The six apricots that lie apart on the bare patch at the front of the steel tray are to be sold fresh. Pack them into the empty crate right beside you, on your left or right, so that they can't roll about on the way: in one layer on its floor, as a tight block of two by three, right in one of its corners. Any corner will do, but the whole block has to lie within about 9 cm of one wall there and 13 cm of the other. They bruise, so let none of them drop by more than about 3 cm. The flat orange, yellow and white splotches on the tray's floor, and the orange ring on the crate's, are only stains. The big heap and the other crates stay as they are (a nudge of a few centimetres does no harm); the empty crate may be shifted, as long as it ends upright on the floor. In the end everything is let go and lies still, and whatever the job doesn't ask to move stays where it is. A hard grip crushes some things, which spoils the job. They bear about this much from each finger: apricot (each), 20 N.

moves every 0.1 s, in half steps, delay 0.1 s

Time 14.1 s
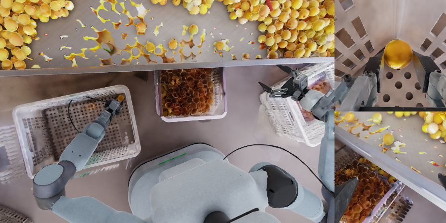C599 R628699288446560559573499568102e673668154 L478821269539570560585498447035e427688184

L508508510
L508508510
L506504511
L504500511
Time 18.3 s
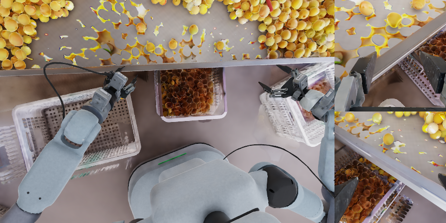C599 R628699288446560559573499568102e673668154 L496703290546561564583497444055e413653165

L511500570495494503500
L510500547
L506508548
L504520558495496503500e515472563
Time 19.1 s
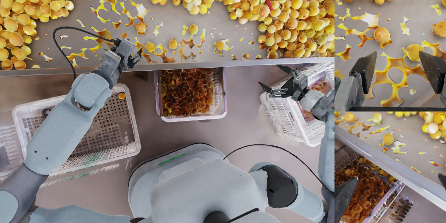C599 R628699288446560559573499568102e673668154 L499704314541564565586497449055e419649191

L510534557493498503500e531472566
L498528547495496505500
L499528534497498505500
L500530527
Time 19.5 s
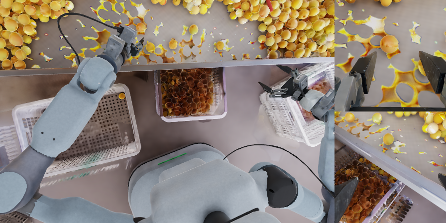C599 R628699288446560559573499568102e673668154 L501708325539567563587497450055e423645202

L502530521496500501500e518470529
L503528515e519460527
L497520514
L498520510497500503500
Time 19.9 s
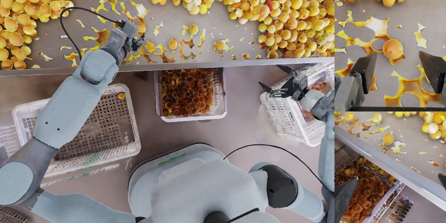C599 R628699288446560559573499568102e673668154 L502711330538568563587497450055e427641207

L502520509e514480519
L505520507e516474520
L498520508495500503500
L499518504
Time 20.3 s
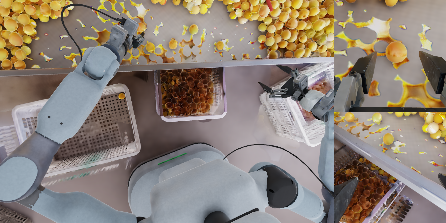C599 R628699288446560559573499568102e673668154 L502713332537569562587497451055e429638210

L500512500
L499510496e503490503
L501512494e503490503
L501510494
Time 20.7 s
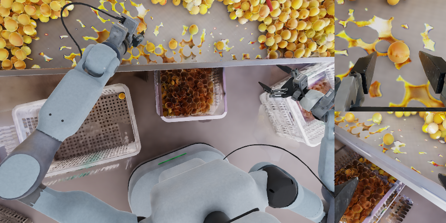C599 R628699288446560559573499568102e673668154 L501714333537570562587497451055e430637212

L501510494
L501508496
L503506497
L500504498
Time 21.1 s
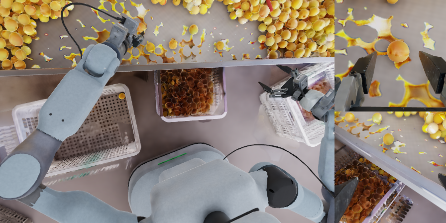C599 R628699288446560559573499568102e673668154 L502715333537570561587497451055e430636212

hold
hold
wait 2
L507516508
L512530513
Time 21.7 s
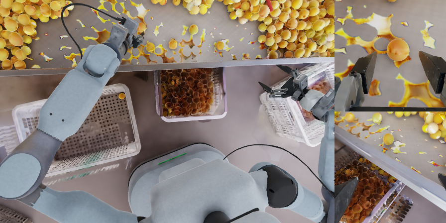C599 R628699288446560559573499568102e673668154 L502715333537570561587497451055e431636212

L510540512
L502530511
L500522510500498500495e512494513
L500518510502498500495e512490513
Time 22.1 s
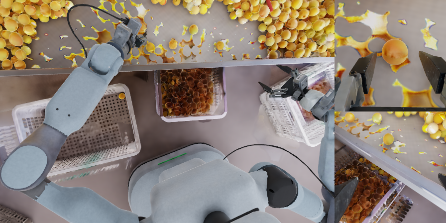C599 R628699288446560559573499568102e673668154 L505721335538570561587497450055e433639215

L498516510502500502494
L498512510
L500512510
L500516508
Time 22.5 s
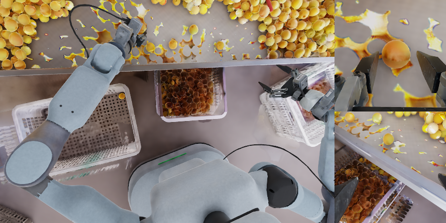C599 R628699288446560559573499568102e673668154 L505724337537570561587497450049e435638217

L499514506
L497508503500500500495
L498504502500500500495e505492503
L498502502500498500492e505492503
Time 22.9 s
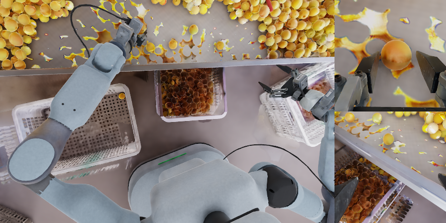C599 R628699288446560559573499568102e673668154 L506726337538570561587497450047e436639218

L498500502500498500492
L497498503500500500492
L498500502500500500492
L498500502500500500492
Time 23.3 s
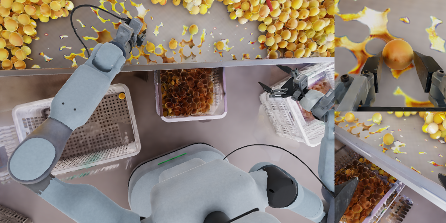C599 R628699288446560559573499568102e673668154 L506726337538570561587497450038e436638219

L498500502500500500492
L498500500500500500495
L498500500500500500495
L500500500500500500506
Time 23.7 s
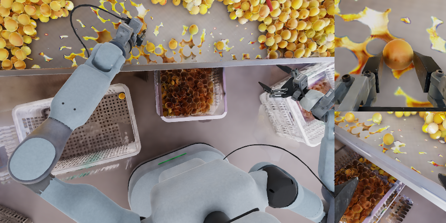C599 R628699288446560559573499568102e673668154 L505726338537570561587497450037e436638219

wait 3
L495482493
L491464484
L484432470
L484414460
